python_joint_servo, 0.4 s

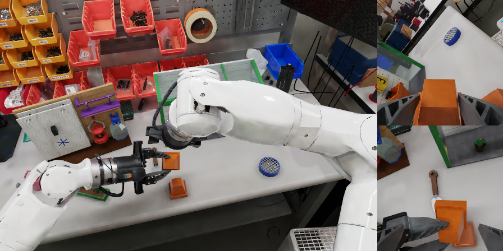R joints 22 -62 7 -103 177 9 -83, 444 41 224, 45 22 -87, 0 -97 -25, 73. L joints 64 -28 -65 -109 -17 -15 -50, 446 60 137, 30 -87 -38, -67 9 -74, 36. Camera -8 10 774, 69 -3 -73, -8 -100 -3
right.servo_j([0.378, -1.078, 0.125, -1.799, 3.093, 0.163, -1.450])
right.gripper.move(0.073)
left.servo_j([1.115, -0.481, -1.131, -1.910, -0.290, -0.256, -0.869])
left.gripper.move(0.036)

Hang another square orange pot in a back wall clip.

right.servo_j([0.375, -1.079, 0.126, -1.798, 3.093, 0.163, -1.449])
left.servo_j([1.271, -0.433, -1.200, -1.966, -0.023, -0.469, -0.609])
left.gripper.move(0.000)
